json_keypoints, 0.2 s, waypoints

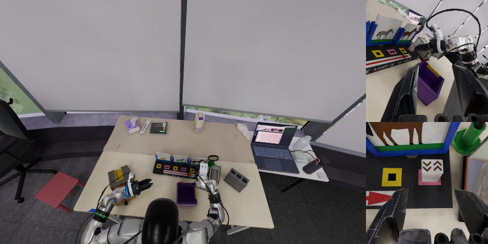R 356 -182 70, 65 -3 -76, -4 -100 0, 54. L 223 117 198, 49 -87 -4, -67 -40 62, 39. Camera -56 -62 1019, 67 3 -74, 8 -100 3
{"right": {"points": [278.3, -178.3, 161.5, 357.4, -144.5, 70.0, 354.2, -218.6, 69.9]}, "left": {"points": [165.2, 221.8, 202.8, 203.6, 105.2, 216.0, 243.2, 128.9, 179.6]}}

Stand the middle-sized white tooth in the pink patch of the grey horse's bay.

{"right": {"points": [277.3, -178.1, 164.8, 357.9, -143.8, 74.5, 354.6, -218.7, 74.3]}, "left": {"points": [163.7, 264.8, 241.7, 201.2, 148.6, 222.2, 242.8, 181.6, 195.8]}}
